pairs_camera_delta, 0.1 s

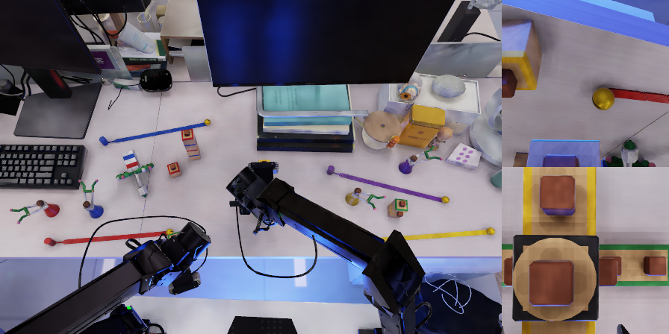R 36 87 920, 5 1 100, 100 -4 -5, 55. L -185 181 866, -14 -6 99, -95 30 -11, 31. Camera 945, -3 -43 -90

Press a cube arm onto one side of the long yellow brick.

R: position x=+4 y=+1 z=-58 rotation rx=-0.7 ry=+0.0 rz=+3.6 grip=+1 | L: position x=+0 y=+0 z=+0 grip=-12
